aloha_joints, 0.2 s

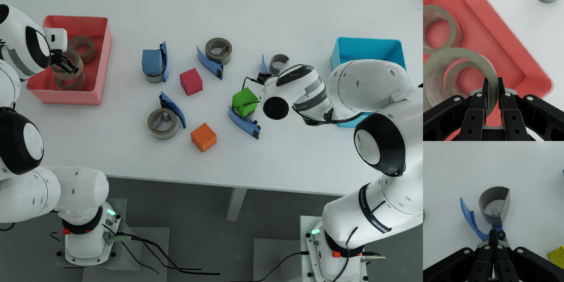R joints 14 1 13 -142 -106 153 142, 511 -180 73, 75 -9 -66, -22 -97 -13, 0. L joints -1 -22 15 -150 -14 138 64, 436 505 139, 22 -19 -96, -61 -79 2, 14. Camera -246 -4 1195, 40 2 -92, 8 -100 1
[-0.015, -0.382, 0.262, -2.611, -0.240, 2.413, 1.123, 0.16, 0.246, 0.024, 0.219, -2.482, -1.846, 2.663, 2.478, 0.00]

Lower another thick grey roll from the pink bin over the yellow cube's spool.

[0.006, -0.460, 0.181, -2.575, -0.199, 2.304, 0.988, 0.00, 0.248, 0.038, 0.220, -2.482, -1.845, 2.667, 2.481, 0.00]
